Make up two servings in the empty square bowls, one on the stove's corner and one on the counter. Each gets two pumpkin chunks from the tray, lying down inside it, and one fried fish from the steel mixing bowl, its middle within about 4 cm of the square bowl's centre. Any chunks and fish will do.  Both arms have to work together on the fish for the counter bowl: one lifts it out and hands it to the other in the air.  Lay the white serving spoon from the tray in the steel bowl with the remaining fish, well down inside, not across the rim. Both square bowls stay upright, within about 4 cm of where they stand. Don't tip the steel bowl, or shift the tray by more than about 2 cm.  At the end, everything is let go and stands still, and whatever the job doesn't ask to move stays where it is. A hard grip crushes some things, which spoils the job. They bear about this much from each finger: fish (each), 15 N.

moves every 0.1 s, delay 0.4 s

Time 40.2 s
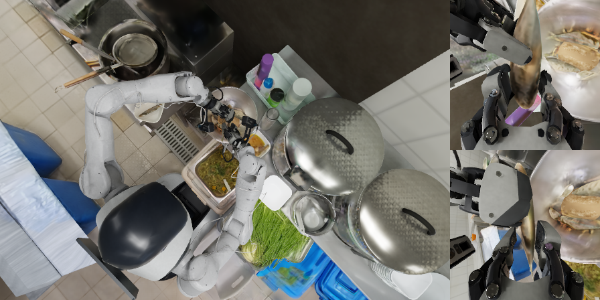C583 R500785315456543579565576495029e515792197 L504783321562572469433570526041e391720319

R500500500500500500494
R500500500500500500494
R500500500500500500494
R500500500500500500494
R500500500500500500495
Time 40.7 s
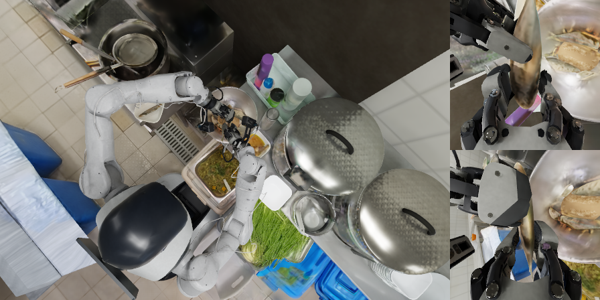C583 R500786315456543579565576495021e515792197 L504783321562572469433570526041e391720319

R500500500500500500507
hold
hold
hold
hold
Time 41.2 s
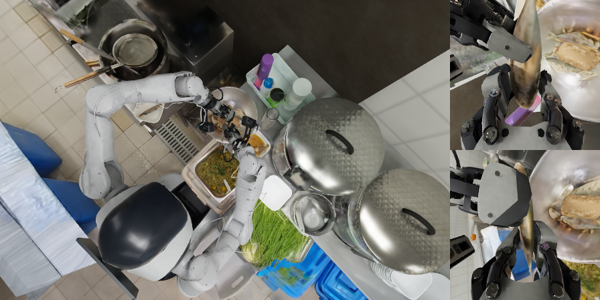C583 R500786315456543579565576495018e515792197 L504783321562572469433570526041e391720319

L500500500500500500516
L500500500500500500516
L500500500500500500511
hold
hold
hold
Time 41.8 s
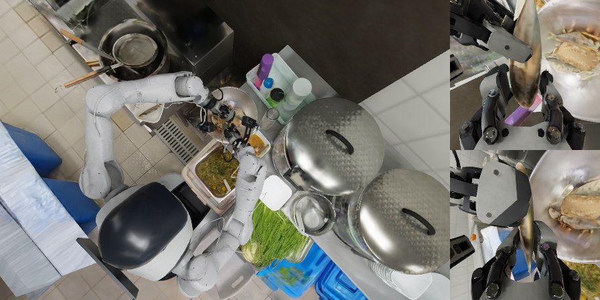C583 R500786315456543579565576495018e515792197 L504783321562571469433570526049e391720319

hold
L491486510
L482471521
L484459529
L488457528
L494473517
L499491508
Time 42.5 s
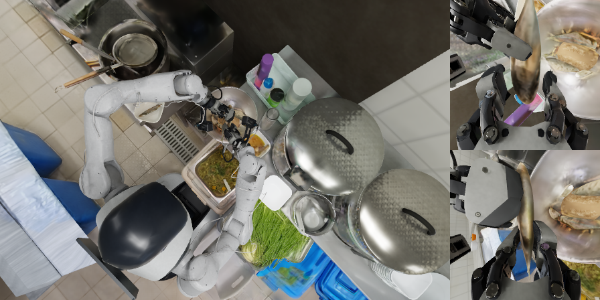C583 R500786315456543579565576495018e515792197 L502780322562572467433570527056e390719319

L499501501
hold
hold
hold
hold
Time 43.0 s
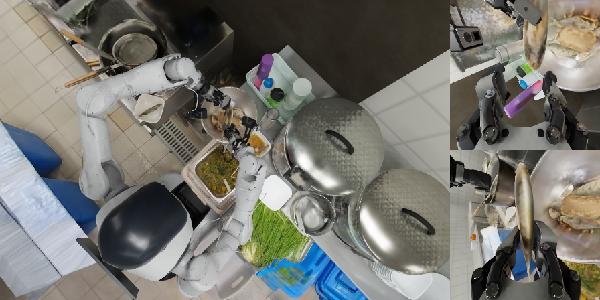C583 R500786315456543579565576495018e516793196 L498767331563571468434570526056e387715318

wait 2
R503501496e502501496
R513505484500501498500e505505485
R524509468500503495500e510509469
R531512453500504493500e513510454
R531514440499503490500e514509442
R526515430497501487500e513504434
R516515426495499485500e512497430
R505514426494497483500e510490430
R494512429493495483500e507483434
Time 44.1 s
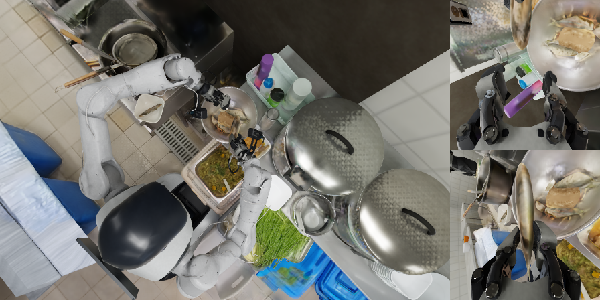C583 R508789304461545580569572493018e519795186 L498768331562571469433570526056e387715318

R486511436492493484500e505479442
R482509446492492486500e504477453
R483507459494493490500e503480466
R488504475496495494500e501487479
R494502489498498497500e500495492
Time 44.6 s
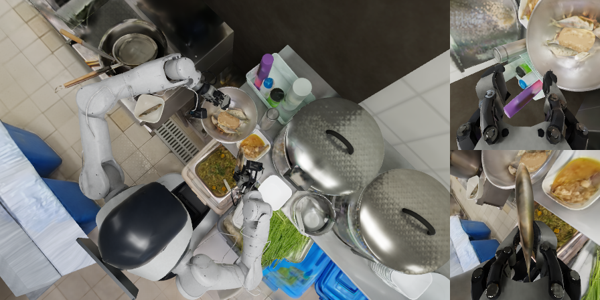C583 R515797265474563574587548490018e525792150 L498768331562571469433570526056e387715318

R498500497
hold
hold
hold
R507502500500500498500e501498499
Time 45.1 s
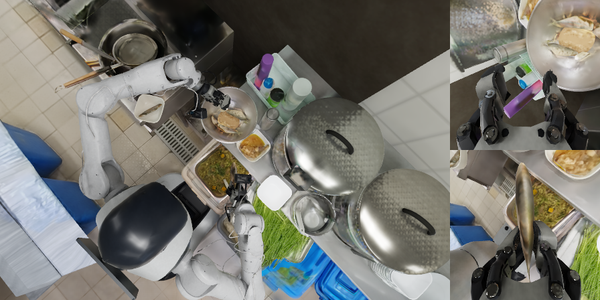C583 R509799250477571566593535495018e526784137 L498768331562571469433570526056e387715318

R524509500500500494500e503493495
R548518499499500488500e505487491
R567525493497500483500e508481488
R578527486495499481500e509477486
R583526477493498480500e508474486
R580523471492498481500e507475487
R570518468492497484500e505477488
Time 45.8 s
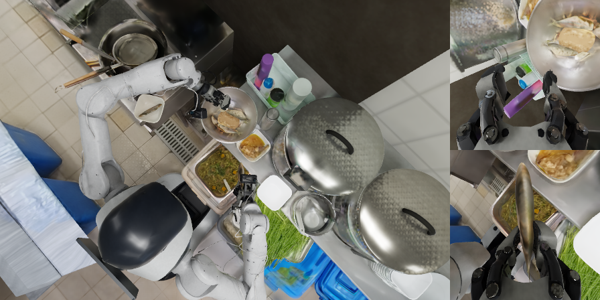C583 R519803250483573566596526496018e527782135 L498768331562571469433570526056e387715318

R554512471492497489500e504481491
R534507480495499494500e503488495
R514502492498500497500e501495498
R503501498
hold
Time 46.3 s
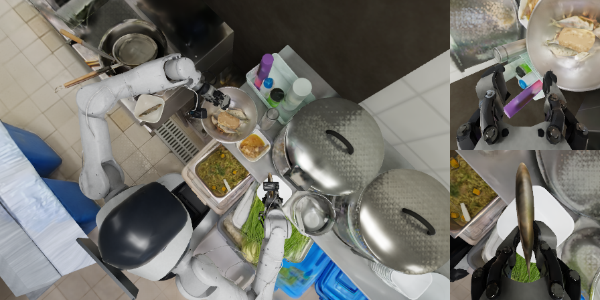C583 R560815237507582556600490502018e531770128 L498768331562571469433570526056e387715318

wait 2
R501505501
R501511501
R499515502
R498517501
R498514501
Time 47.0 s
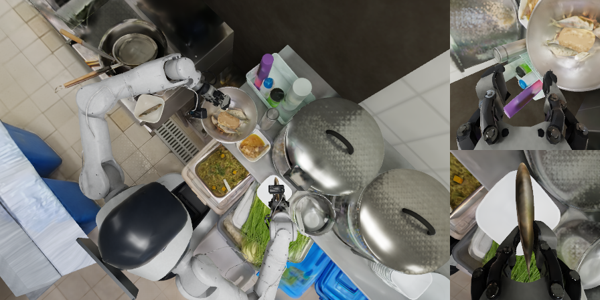C583 R566816234510584554599486503018e531767127 L498768331562571469433570526056e387715318

R499514500500499501500
R499516500
R499514500
R498513500
R499514500
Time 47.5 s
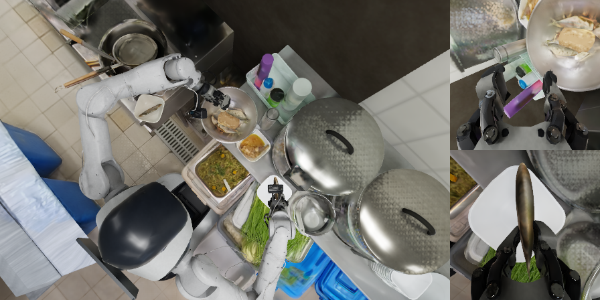C583 R566822234510584554599486503018e531770128 L498768331562571469433570526056e387715318

R499512499
R498506500
R499502500
R499501500500500501534
R499501500500500501534
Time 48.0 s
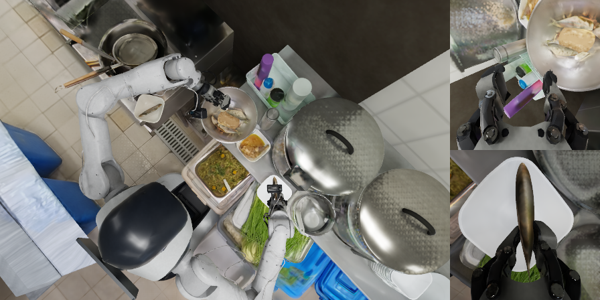C583 R566828235510584554599486504018e530771128 L498768331562571469433570526056e387715318

R500501500500500500523
R500501500500500500505
hold
hold
hold
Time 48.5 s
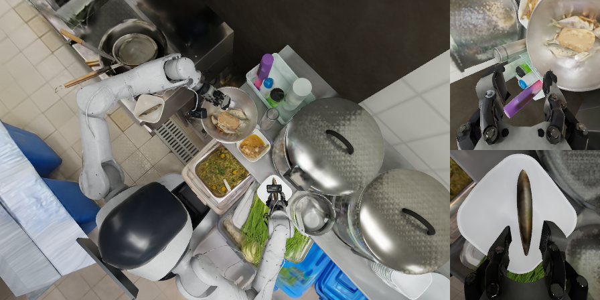C583 R566829234510584554599486504049e530772128 L498768331562571469433570526056e387715318

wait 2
R499495498
R499489497
R500484496
R500483495
R500484495
R501485495
R501488496
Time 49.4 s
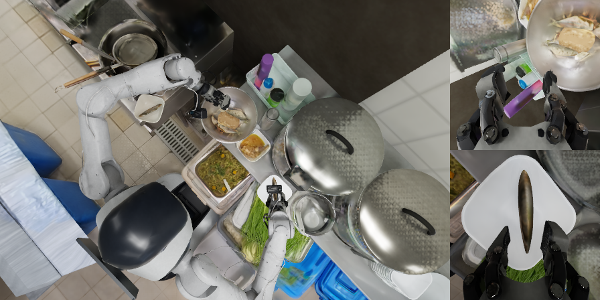C583 R565828234509584554599487504052e530771128 L498768331562571469433570526056e387715318

R501487497
R500485498
R501483498
R501482498
R501482498
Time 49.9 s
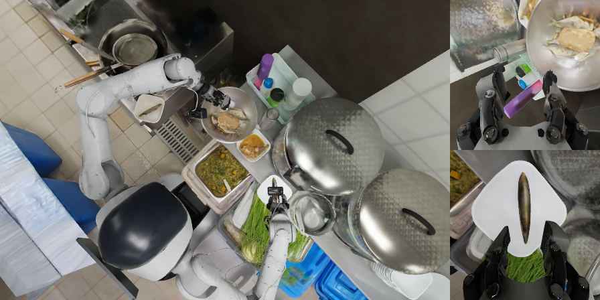C583 R565821232509584554599487504052e531766125 L498768331562571469433570526056e387715318

R501482499
R502485499
R502491500
R501496500
R501497500
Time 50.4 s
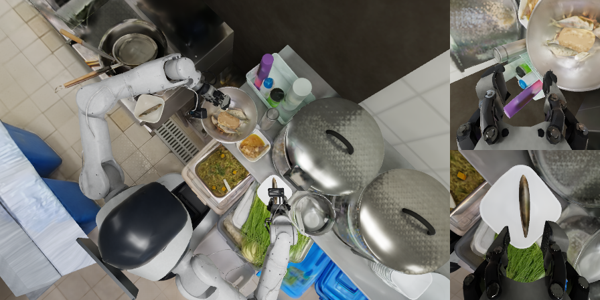C583 R564814231509584553599487504052e531762124 L498768331562571469433570526056e387715318

R501497500
R501497500
R501497500
hold
hold
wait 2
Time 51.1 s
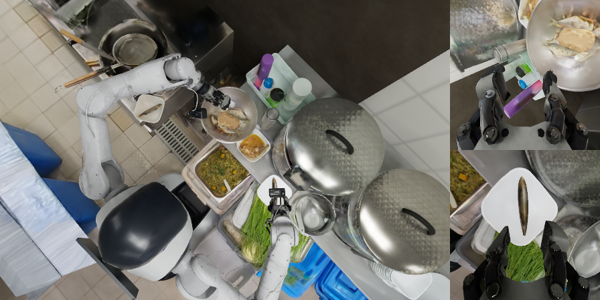C583 R565811230509584554599487504052e532761124 L498768331562571469433570526056e388715318

hold
L502500497e501499500
L508502490500501500500e505498499
L517505479501502499500e510495498
L524508468502503498500e515493497
L527512458502504499500e519491496
L528516450502503500500e523489494
L526521445502502500500e525487492
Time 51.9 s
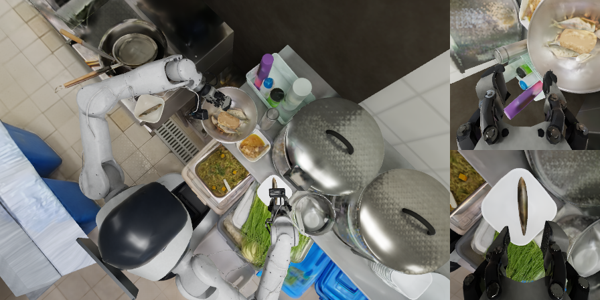C583 R565811230509584554599486504052e532761123 L500768329563571469434570526056e389714317

L521526442502502501500e526486490
L514532442503500503500e528486488
L507537445503498505500e529486486
L498542449504497507500e529486484
L488545458506496508500e528486482
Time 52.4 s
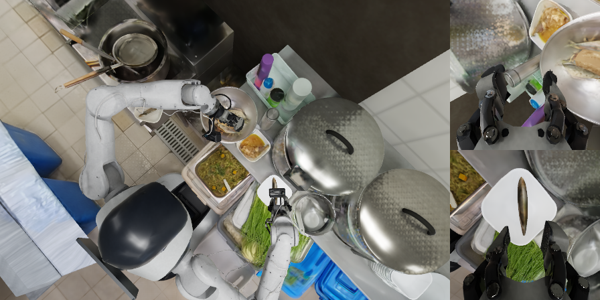C583 R565811230509584554599486504052e532761123 L514776306564571469436571530056e399709314

L479547465507494509500e527486481
L471547476509493510500e525488480
L465544485510493511500e523489480
L461539494511492510500e521490480
L460533500511493510500e518491481
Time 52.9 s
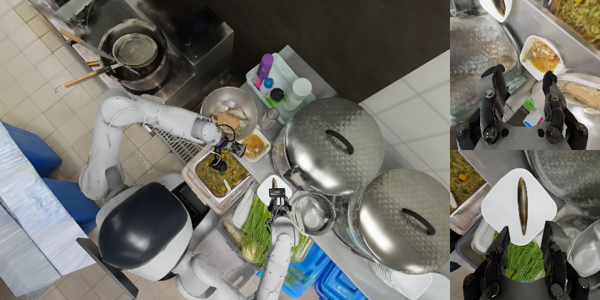C583 R565811230509584554599486504052e532761123 L516793284559577477428563529056e412703308

L461527504511494509500e516493483
L468519507510495507500e512495486
L475514506507496506500e509496489
L485507505504498503500e505498493
L494502502e502499497
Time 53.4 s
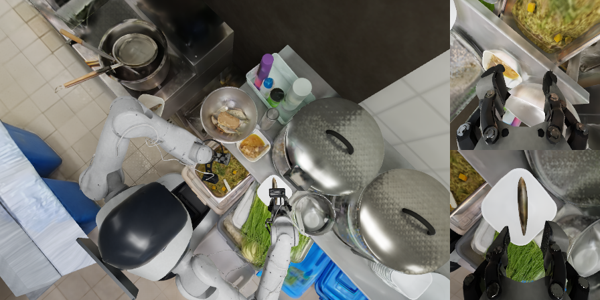C583 R565811230509584554599486504052e532761123 L497815278545589503413542526056e424698298

hold
hold
hold
hold
L504516505501498502500e514511497
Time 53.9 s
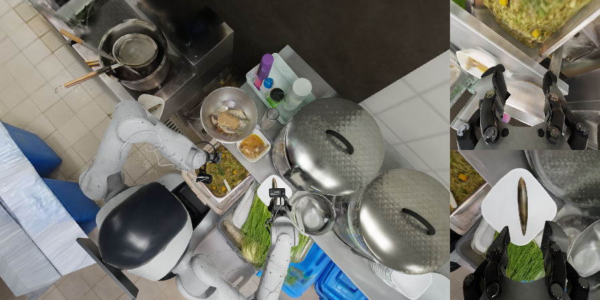C583 R565811230509584554599486504052e532761123 L488820281538592512409534525056e428697294

L511550512504496504500e539536491
L514575511506496505500e553557484
L510567503505498505500e543552483
L505533498e519527491
L502508499
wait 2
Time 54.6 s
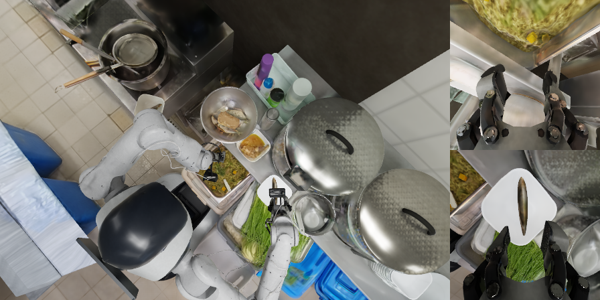C583 R565811230509584554599486504052e532761123 L492839284533592520407528523056e440709290

hold
L503515502498500500494
L506530504496500500494
L503528504497500501488
L502525502498501501488
L504526502498501501488e500528508
L503526502499500501493e499528508
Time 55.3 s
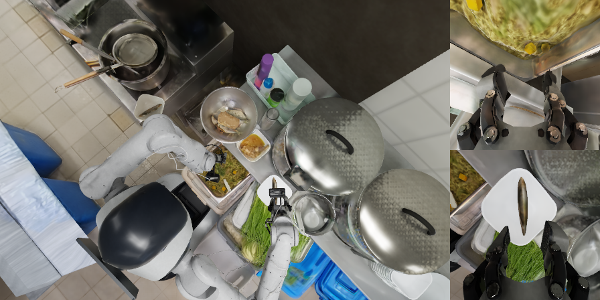C583 R565811230509584554599486504052e532761123 L494848284532593519407528523053e445718289

L503521502
L503515500
L501512500
L500507500
L499503500e498504504
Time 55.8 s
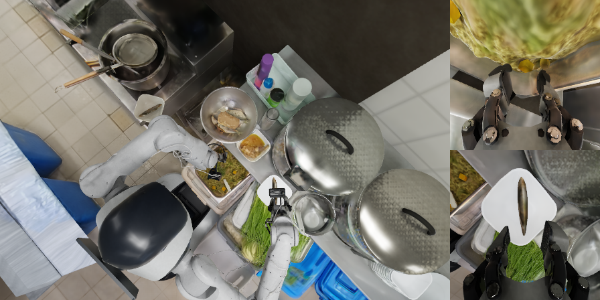C583 R565811230509584554599486504052e532761123 L496860286531594516406527523036e446730292

L500501500500500500494e497502504
L499501499499500500494
L499501499499500500488
L500500500500500500488
L500500500500500500488
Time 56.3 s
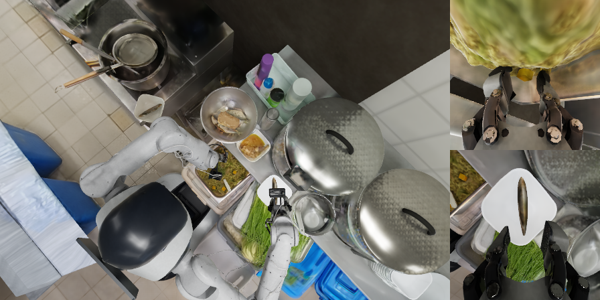C583 R565811230509584554599486504052e532761123 L497864286531594516407527523036e446734292

L500500500500500500488
L500500500500500500494
L500500500500500500494
L497489499500500500494
L495477498500500500504
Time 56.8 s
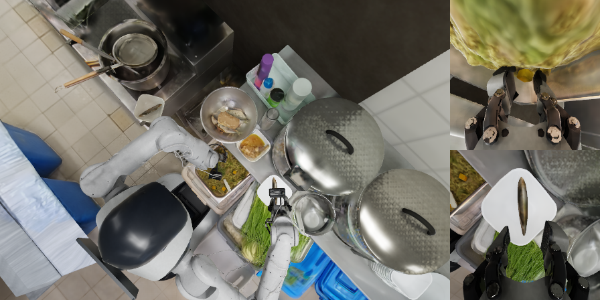C583 R565811230509584554599486504052e532761123 L497864286531594516407527523026e446735292

L495465497
L494460497
L488452497
L482446498
L476445499
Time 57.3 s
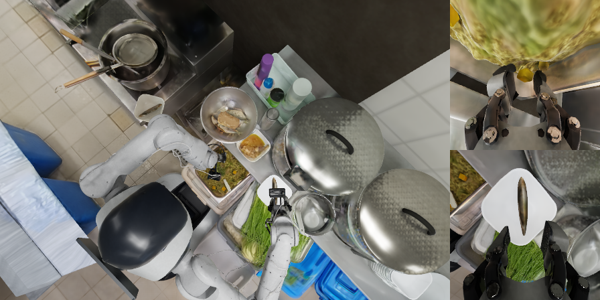C583 R565811230509584554599486504052e532761123 L495859285531594516406527522026e444729293

L473446499
L469448499
L469448500
L470452500
L472454500
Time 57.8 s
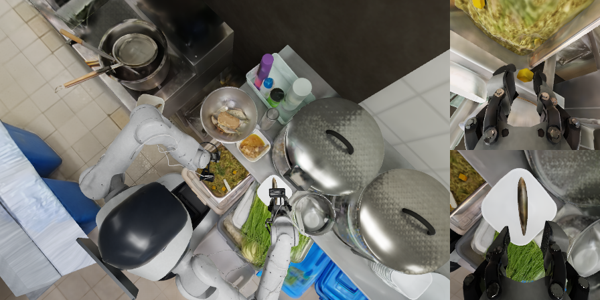C583 R565811230509584554599486504052e532761123 L486834284531594515406527522026e434707295

L484473500
L496490501
hold
hold
hold
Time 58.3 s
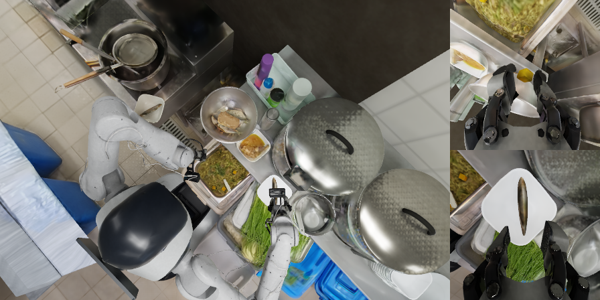C583 R565811230509584554599486504052e532761123 L472812283531594515406527523026e415687294

L498501506500498501500e498500501
L493503520499491501500e495501503
L487506540498482501500e491502506
L478509558498473501500e488503509
L467512572498467502500e484504511
L455513580498463502500e482505513
L442513584499459501500e479506513
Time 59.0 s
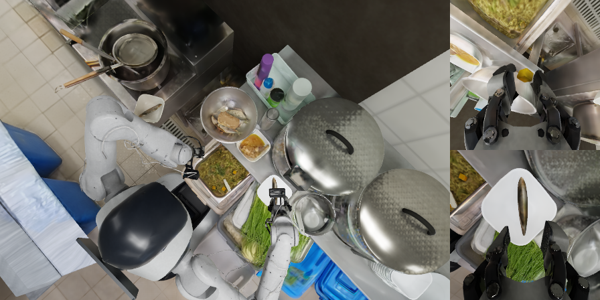C583 R565811230509584554599486504052e532761123 L469811288528594517405526514026e411686294

L429514583500457501500e478507513
L419513578502458501500e477507513
L412511569503460501500e477508511
L409509558503462501500e478507510
L413506547504467501500e481507508
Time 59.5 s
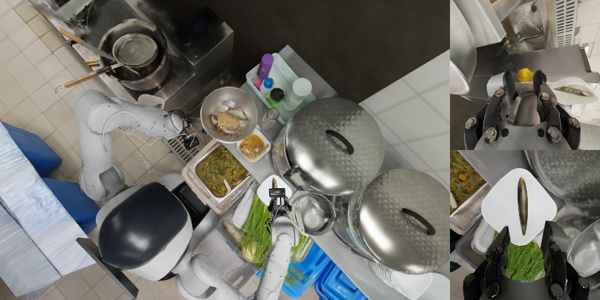C583 R565811230509584554599486504052e532761123 L450817320514596525412523459026e404688300

L424503535504473502500e484506506
L441501524503480502500e488504504
L464500514503489501500e492502502
L485499506502496500500e497501501
L497499502
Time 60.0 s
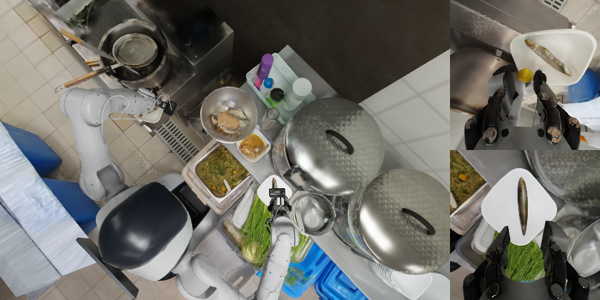C583 R565811230509584554599486504052e532761123 L408822352493595530458525413026e393691305

hold
hold
hold
L499515499495498502500
L498530497489496503500
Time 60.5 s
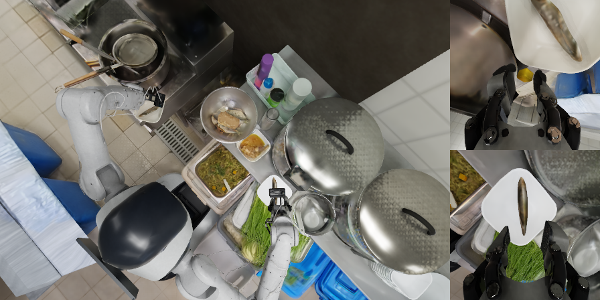C583 R565811230509584554599486504052e532761123 L392823358485594531475527407026e389693306

L497528497490497502500
L497524498493497502500
L499525497493497502500
L499525498495499501500
L499522499
L499513499
L500505500
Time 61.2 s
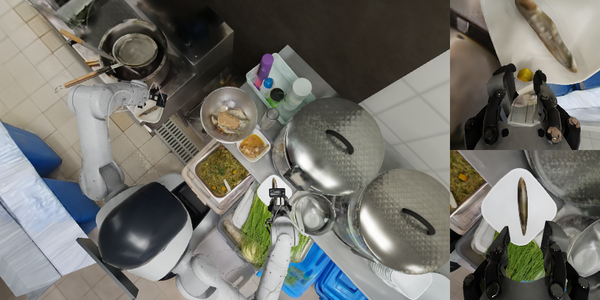C583 R565811230509584554599486504052e532761123 L391834357481597517480513403026e392702312

L501501501500500500514
L501501500500500500510
L500501499500500500506
hold
hold
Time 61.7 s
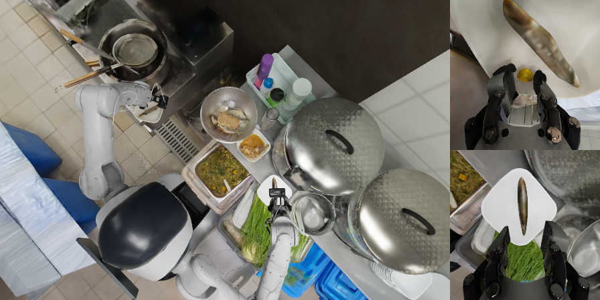C583 R565811230509584554599486504052e532761123 L390841357480597514480510403027e393708315

hold
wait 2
L500484500
L500469500
L501456503
L501453503
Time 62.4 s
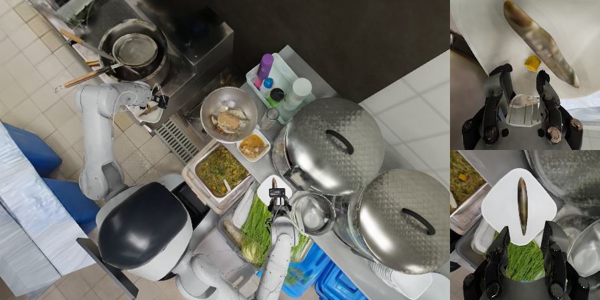C583 R565811230509584554599486504052e532761123 L391841357480597514480510403035e393707315

L501454503
L501457502
L500475502
L500491502
hold
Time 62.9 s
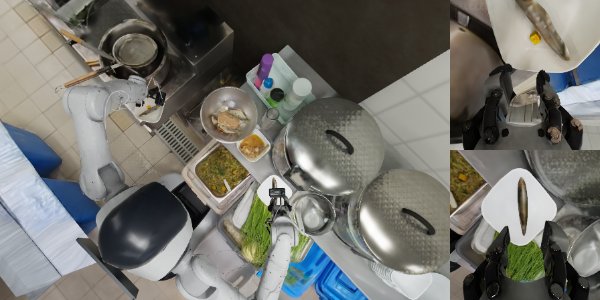C583 R565811230509584554599486504052e532761123 L390824356480597513480509402035e390697309

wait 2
R494503502500499501500e500502501
R477510508497497502500e502509507
R454517515494494504500e504518515
R435517522493491504500e506523523
R425512524493488503500e508523529
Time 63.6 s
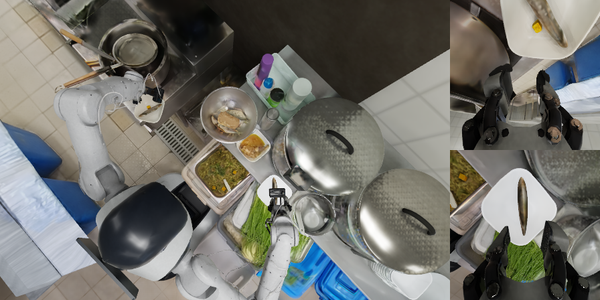C583 R565811231509584554599486504052e532761124 L390816357480597514480510403035e389691304

R421506521493485502500e510520534
R429501515493485500500e510515534
R443498509494487499500e509510531
R464497505497491499500e506505521
R485498503499496499500e503502509
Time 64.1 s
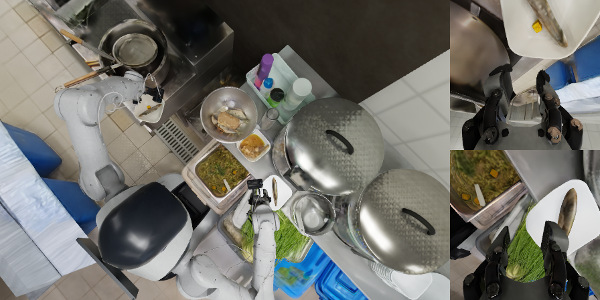C583 R538818237498590543598493518052e534769133 L390816357480597514480510403035e389690304

R497499502
hold
hold
hold
R498511504e499505505
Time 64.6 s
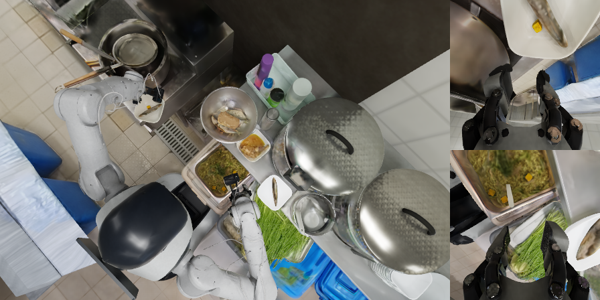C583 R518818240493593535594495533052e537773143 L390816357480597514480510403035e389690304

R491538513497498502500e496517515
R477570519494494504500e491529528
R464587517492490503500e485535534
R458584509491489502500e483532532
R466558503493492501500e487522522
R484526500497496501500e494509510
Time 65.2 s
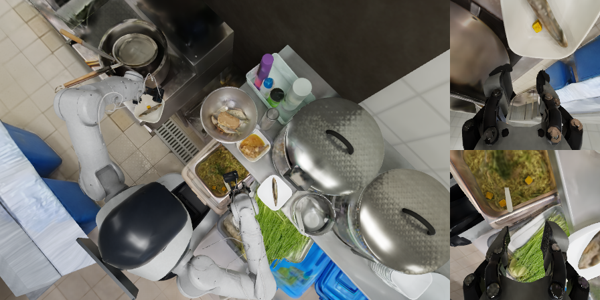C583 R518824243493594535594494534052e536776146 L390816357480597514480510403035e389690304

R496506500
hold
hold
hold
R499507500500501500476
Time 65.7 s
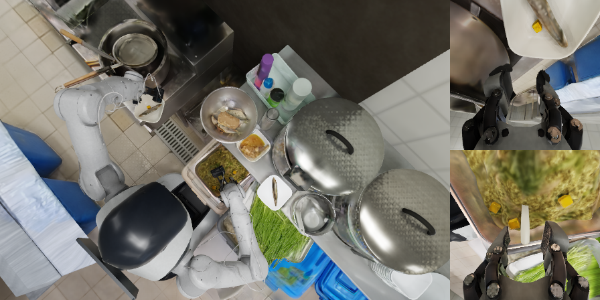C583 R503855248487596523588500547052e530788159 L390816357480597514480510403035e389690304

R498513501500501500476
R496516501499500500486
R496513501
R497512501e503498504
R497514501e503497504
R500514501
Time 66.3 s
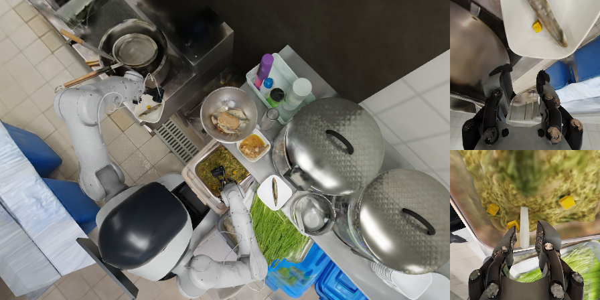C583 R503858249488596524589500546029e530789159 L390816357480597514480510403035e389690304

R500514502
R499508502
R498503500
R498500501500500500478
R498500501500500500478
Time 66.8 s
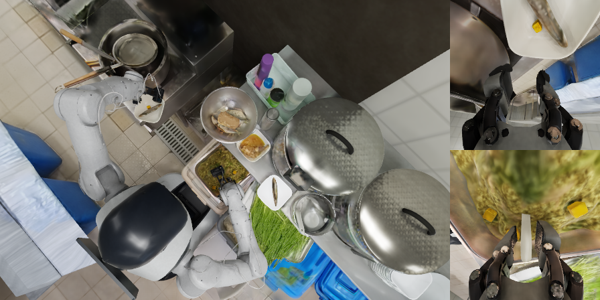C583 R502864249487597523589501546029e530789161 L390816357480597514480510403035e389690304

R499501500500500500488
R499501500500500500490
R499500500500500500490
R499500500500500500490
R500494499
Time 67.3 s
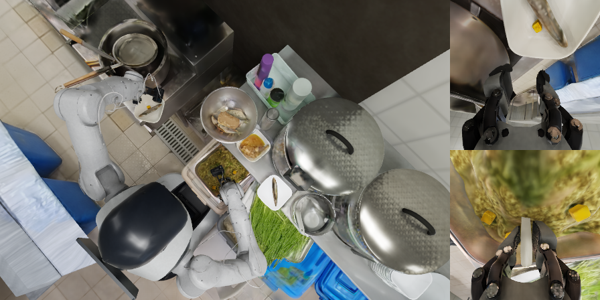C583 R502866250487596523589501546017e529790161 L390816357480597514480510403035e389690304

R501488498
R502484499
R503483501
R503483500
R503485500e509489499
R503485501e510487500
R503484500
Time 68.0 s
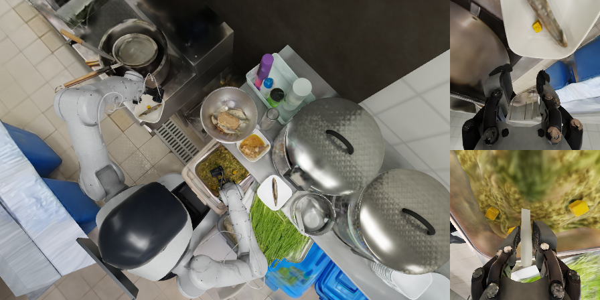C583 R502863248487597522589501546017e530788160 L390816357480597514480510403035e389690304

R503483499
R503483499
R503483500
R503486501e509487500
R502491501e508489501
